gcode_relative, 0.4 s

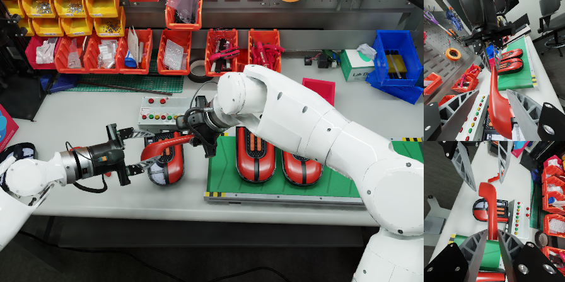R 520 53 203, 25 45 -85, 92 15 35, 18. L 492 153 207, 43 -84 -33, -80 -18 -58, 49. Camera -9 -12 965, 56 2 -83, -2 -100 -4

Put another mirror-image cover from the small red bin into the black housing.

T1 G91 G1 X-0.2 Y0.0 Z-0.4 A0.0 B0.0 C0.0 S3.3
T2 G91 G1 X8.3 Y-12.1 Z-13.8 A1.4 B-1.5 C0.2 S32.4
